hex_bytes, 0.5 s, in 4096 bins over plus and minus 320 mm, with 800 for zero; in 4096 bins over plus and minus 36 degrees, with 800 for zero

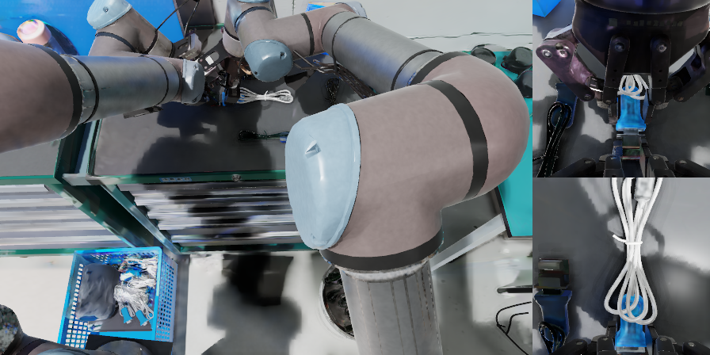R -120 729 583, -26 97 -1, 5 1 -100, 32. L -166 732 581, 48 88 3, 6 0 -100, 20. Camera 751, -3 90 44, 100 4 0

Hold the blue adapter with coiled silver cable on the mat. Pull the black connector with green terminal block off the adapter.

7FE7FF8027F67F37FFFF67C38007D9800800800FFE
